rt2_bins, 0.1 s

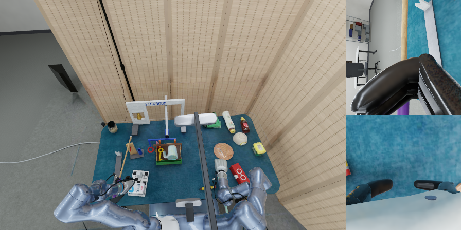R 349 -234 68, 9 21 -97, 99 -15 6, 30, tips -7 95 117, -23 118 144, -25 79 89, -39 79 74, -58 82 68. L 273 420 190, 49 73 -48, -3 -54 -84, 17, tips 2 98 117, 24 113 142, 24 77 86, 39 75 74, 56 75 66. Camera -57 62 1249, 62 -1 -79, -5 -100 -3

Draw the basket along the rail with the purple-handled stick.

0 131 134 130 135 129 123 164 128 128 128 128 128 128 128 128 128 128 128 128 128 128 128 133 137 120 126 128 133 255 128 128 128 128 128 128 128 128 128 128 128 128 128 128 128
